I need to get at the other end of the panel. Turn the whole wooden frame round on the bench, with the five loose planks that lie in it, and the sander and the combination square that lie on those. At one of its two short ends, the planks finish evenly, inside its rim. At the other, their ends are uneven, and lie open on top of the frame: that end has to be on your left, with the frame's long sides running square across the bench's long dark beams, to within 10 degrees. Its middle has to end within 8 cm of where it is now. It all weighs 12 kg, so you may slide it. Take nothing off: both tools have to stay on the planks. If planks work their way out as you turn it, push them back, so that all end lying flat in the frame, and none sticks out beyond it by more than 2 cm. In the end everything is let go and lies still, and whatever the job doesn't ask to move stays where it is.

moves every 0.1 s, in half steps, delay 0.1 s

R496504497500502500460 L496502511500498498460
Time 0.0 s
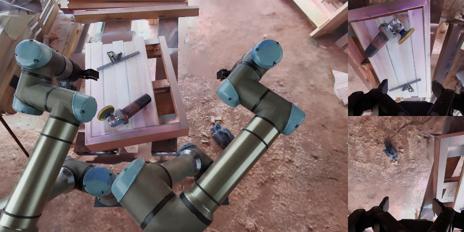C560 R565662390499588548400501498087 L412662388500587549400502498088

R491506494498506502460 L492506521501494496460
R487510492498508502460 L488508530501492496460
R487508492498508502460 L488508530501492496460
R489508494498506502460 L489508528501492496460
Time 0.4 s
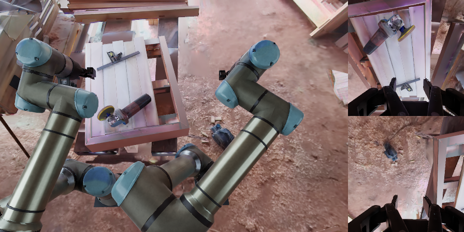C560 R564663389500588547400500501051 L410663391500587549400504494052

R487508494498506502460 L489506528501492496460
R487510494498506502468 L489506528501492496462
R487510492498506502485 L488508530501492496476
R487510492498508502493 L488508530503492496492
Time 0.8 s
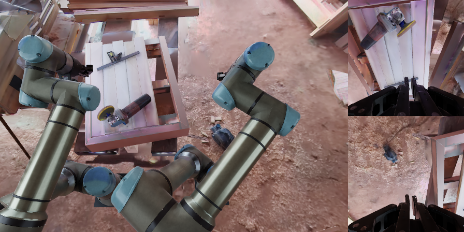C560 R562664388501589546400499505004 L408664396500587549401506490005

R487510492498508502500 L488506530503492496500
R487510494498508502500 L488508530501492496500
R487508494498506502500 L488508530501492496500
R487508494500506502500 L489506528501492496500
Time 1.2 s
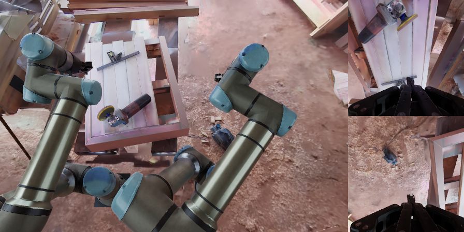C560 R560666386503590545401498510001 L406666402499587550402508485000

R487510492500506502500 L489506528501492496500
R489510492498508502500 L489508528501492494500
R487510492498508502500 L488508530501492494500
R487510494498508502500 L488506530503492496500
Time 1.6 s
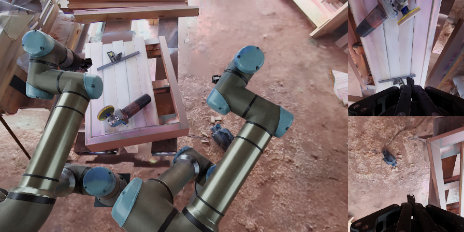C560 R558668385503590544401497514001 L404667407499586550403511480000

R487510494498506502500 L488508530501492496500
R487510494498506502500 L488506530501492496500
R489510492498506502500 L488508530501492494500
R489512492498508502500 L489506528501492496500
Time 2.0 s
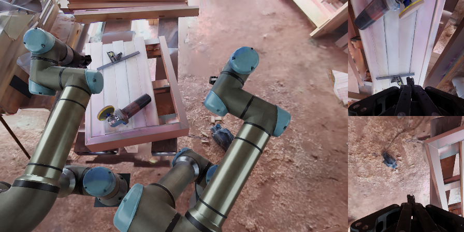C560 R555669384504591542402496518001 L402669412499586551404514475000

R489510492498508502500 L488508530503492496500
R487510494498508502500 L488506530501492496500
R487510494498506502500 L488508530503492496500
R487510494498506502500 L488508530501492496500
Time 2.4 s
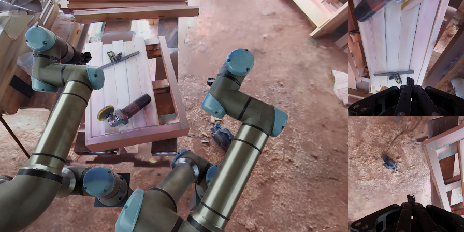C560 R553671383505591540403495523001 L400670418499586552406516471000

R489512492497508504500 L488508530501492496500
R487510492500508502500 L486508530501490496500
R487510492498508502500 L488508530501490496500
R487510494498506502500 L489508528501492496500
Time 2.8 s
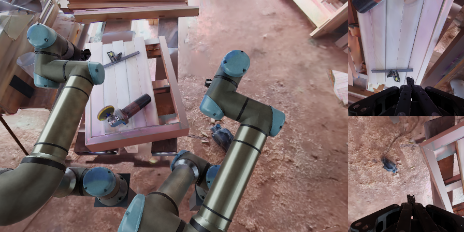C560 R551673381506592539404494528001 L398672423498585552408519466000

R489510494498506502500 L488508530501492496500
R489510494498506502500 L489506528503492496500
R489510492498508502500 L488508530503492496500
R489510492498508502500 L486508530501492496500
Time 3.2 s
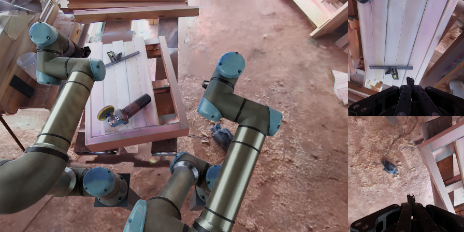C560 R549675380507592538405494532001 L396673428497585552410521462000

R487514492497508504500 L486508532501492494500
R487512492498506502500 L488508532501492494500
R487510494498506502500 L488508530501492496500
R489510494498506502500 L489508528501492496500
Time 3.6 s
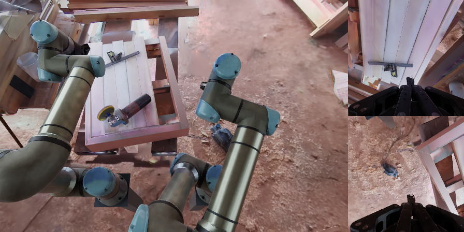C560 R547677379507593536407493536001 L394675433497585553413524457000

R489510494498508502500 L489506528501492496500
R489512494498508502500 L486508530503492496500
R487514492498508502500 L488508530501492496500
R489514494498506502500 L486510530501492496500
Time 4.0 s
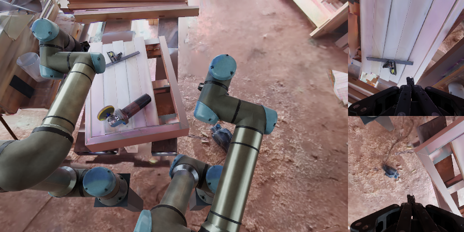C560 R545678378508594534409493540001 L392677439497585553415526453000

R489512492498506502500 L488508530501492496500
R489510494498506502500 L488508530503492496500
R489512494497508504500 L488508530503490496500
R489512494497508504500 L487508528501492496500
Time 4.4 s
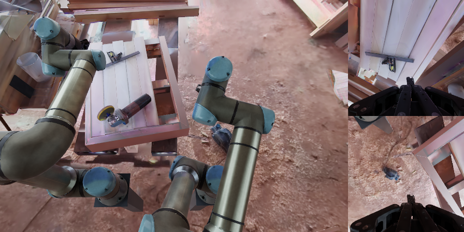C560 R543680376508594533411492544001 L390678444496584553419528449000

R489514492498508502500 L488508530501492496500
R489514492498506502500 L488508530501492496500
R489514494498506502500 L488510530501492494500
R489512494498506502500 L486510530501492496500
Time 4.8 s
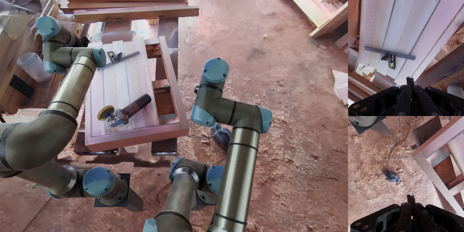C560 R541683375508595531413492548001 L388680449495584554422530445000

R487514494498508502500 L486510530501492496500
R489514494498508502500 L488508530503492496500
R489514494497508504500 L488508530501492496500
R489512494498506502500 L489508528501492496500
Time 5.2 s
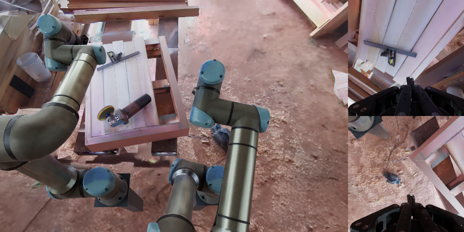C560 R539685374509595530415491553001 L386682454495584554425533442000

R489512492498506502500 L488510530501492496500
R489512494498506502500 L487510528503492496500
R491514494498508502500 L488510530503492496500
R489514494496508501500 L488510530501492496500
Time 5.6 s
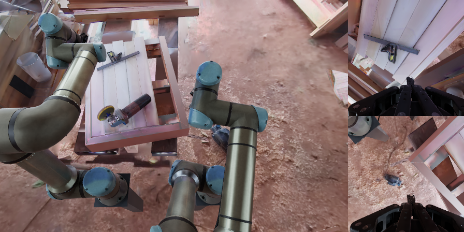C560 R538687373509596528418491556001 L384684459494584554429535439000

R489514492496508501500 L488510532501490496500
R489514494497508504500 L486510530501490494500
R491512494498508502500 L486510530501490494500
R491514494498506502500 L487510528501492496500
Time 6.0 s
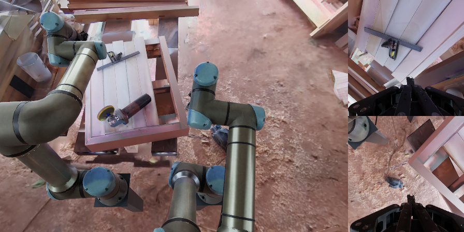C560 R536689372509596526421491560001 L382685465494584554434537435000

R491512494498506502500 L489508528501494496500
R489514492497506504500 L489510528501492496500
R489514494498508502500 L488510530501492496500
R489514494498508502500 L488512530501492496500
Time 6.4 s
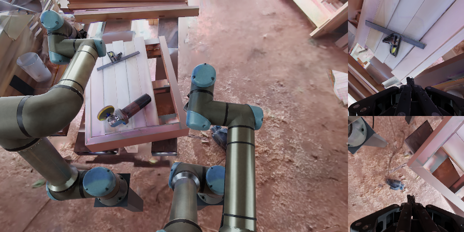C560 R534691371509597524423491564001 L380687470493584554438539432000

R491514494498508502500 L488510530503492496500
R489514494497506504500 L486510530503492496500
R489514494498506502500 L488510530501492496500
R489514494498506502500 L487510528501492496500
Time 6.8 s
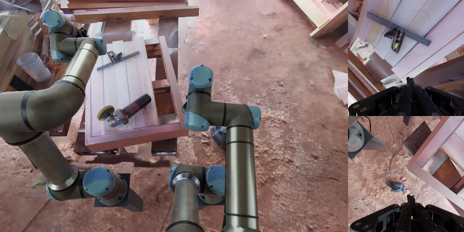C560 R532693370509597523427491567001 L378689475493583555442541430000

R491514494498508502500 L489512528501492496500
R491516494498508502500 L489512528501492496500
R491516494498508502500 L488512530501492496500
R491516494498506502500 L486512530501492496500
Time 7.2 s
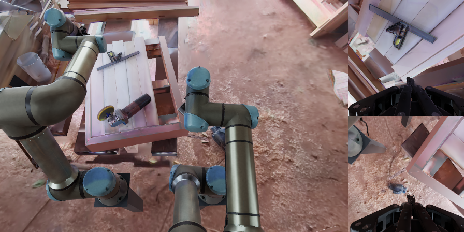C560 R531696369509597521430491571001 L376691480492583555447543427000

R491514494497506504500 L486512530501492496500
R491514494497506504500 L486512530501490496500
R491514494498508502500 L488512530501490496500
R491516494496508501500 L489512528501492496500
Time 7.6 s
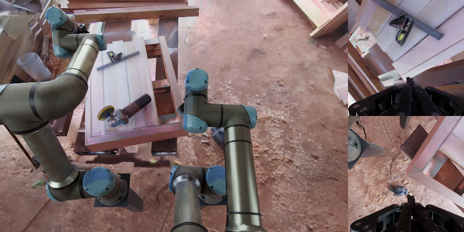C560 R529698368508598519433491574001 L374693486491583555452545425000

R491516494498508502500 L489510528501494496500
R491516494498506502500 L487512526501492496500
R491516494498506502500 L489514528501492496500
R491514494498506502500 L488514530501490496500
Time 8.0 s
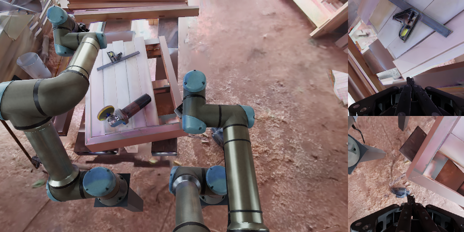C560 R527701367508598517436492577001 L372695490491583555456546423000

R493514495498508502500 L486514530501492496500
R491516494498508502500 L486514530501492496500
R491516496498508502500 L487514528501492496500
R491516496498506502500 L489512528501492496500
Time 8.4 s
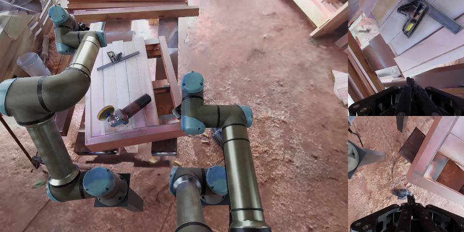C560 R526703366508598516440492580001 L370697496490583555461547421000

R493514495498506502500 L489512526501492496500
R493514495497506504500 L489514528501492496500
R493516495497508504500 L489516528501492496500
R493518495497508504500 L486516530503492496500
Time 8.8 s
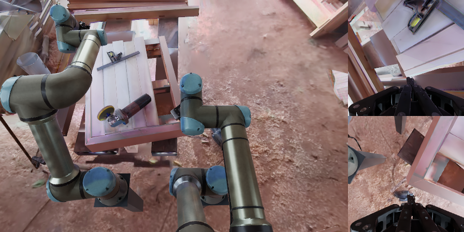C560 R525706365507599514444492582001 L368700501489583555467549419000

R492518497498508502500 L487516528501492496500
R492516497498506502500 L487514528501490494500
R491516496498506502500 L489514528501490496500
R493516495498506502500 L489514526501492496500
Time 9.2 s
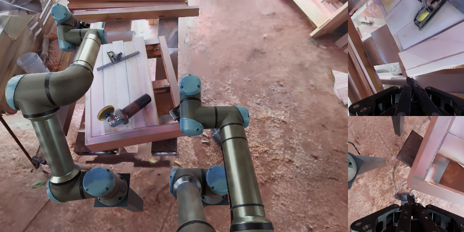C560 R523708364507599513448493585001 L366702506489583555472550418000

R493516495498508502500 L489514528501492496500
R494516497496508501500 L491514529501492496500
R494516497496508501500 L487518528501492496500
R492518497498506502500 L487518526501492496500
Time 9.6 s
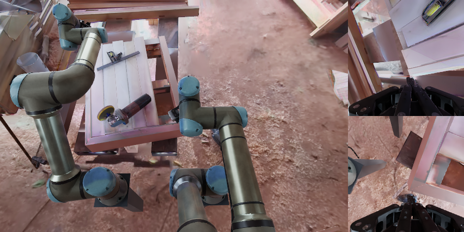C560 R522711364506599510452494587001 L364704511488583555478551417000

R493518495498506502500 L489518528501492496500
R492518497498506502500 L489516528501492496500
R494516497497508504500 L489516528501492496500
R494516497497508504500 L489516526501492496500
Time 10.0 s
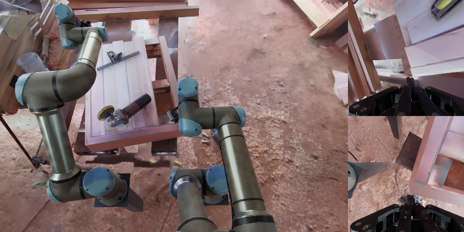C560 R521714363506599509455495589001 L362707516487583555483552417000

R495516495498508502500 L489518526501492496500
R494516497498506502500 L489518526501492496500
R494518497498506502500 L489518526501492496500
R496518497498508502500 L489518526501492496500
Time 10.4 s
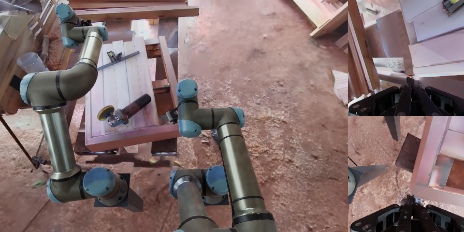C560 R520717362505600507459495591001 L361710521487583554488553416000

R496518497498508502500 L487520526501492496500
R494518497498508502500 L487520526501490496500
R494518497497506504500 L487520526501490496500
R496516497498508502500 L489518525501492496500
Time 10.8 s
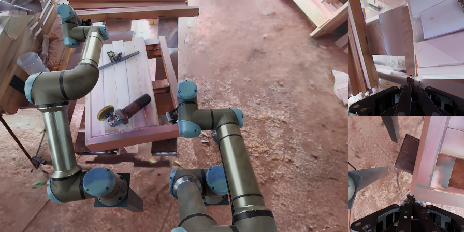C560 R520720362504600506464496593001 L359713525486583554494554416000

R496516497498506502500 L491520525501494496500
R498518500498508502500 L489522525501492496500
R498518498498506502500 L491522525501492496500
R498518498498508502500 L489524525501492496500
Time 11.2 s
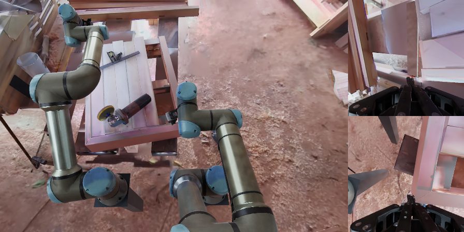C560 R519723362503600504468497595001 L357716530485583554499555416000

R496516497498508502500 L490522523501492496500
R496516499498506502500 L490520521501492496500
R496514499498506502500 L493518519501492496500
R498514498 L493518517501494496500
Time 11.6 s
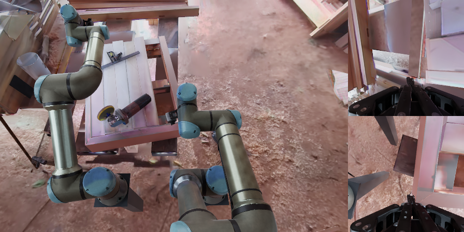C560 R519725361502600503472498596001 L356719534485583554505555417000

R498512498498506502500 L493516515
R498510498 L494514511500496498500
R500508500 L496512511
R500508500500502502500 L496514509500496498500
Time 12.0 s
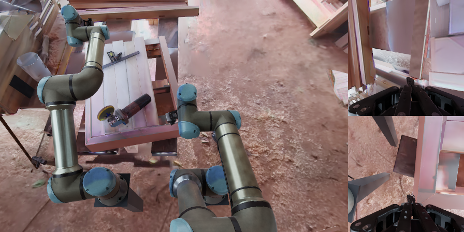C560 R518727361502600502475499597001 L355722536485583554508555417000

R500508500 L496512509
R498508500498504502500 L495512507500496498500
R498508500 L495510507
R500506500 L497512506500496498500
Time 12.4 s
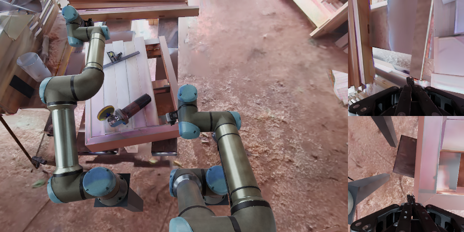C560 R518729361501600501476499597001 L354723538484583554510556417000

R500504500500502500500 L497510506
R500504500 L497510506
R500506500 L497508506500498500500
R500506500500502502500 L497508504
